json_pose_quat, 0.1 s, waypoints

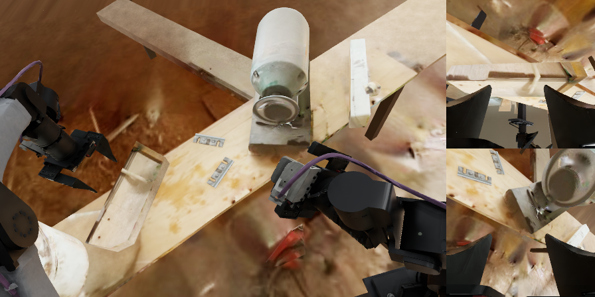R 247 -136 133, 87 36 -35, 50 -66 56, 86. L 408 297 75, -8 -6 -99, 81 -58 -3, 85. Camera 14 -8 670, 52 1 -85, -24 -96 -15
{"right": {"position": [0.247, -0.136, 0.133], "rotation": [0.071, 0.715, 0.405, 0.566], "gripper": 0.086}, "left": {"position": [0.408, 0.297, 0.075], "rotation": [0.009, 0.887, 0.458, -0.051], "gripper": 0.085}}

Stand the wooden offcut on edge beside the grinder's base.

{"right": {"position": [0.225, -0.087, 0.128], "rotation": [0.067, 0.647, 0.478, 0.590], "gripper": 0.087}, "left": {"position": [0.428, 0.312, 0.075], "rotation": [0.022, 0.859, 0.510, -0.042], "gripper": 0.086}}
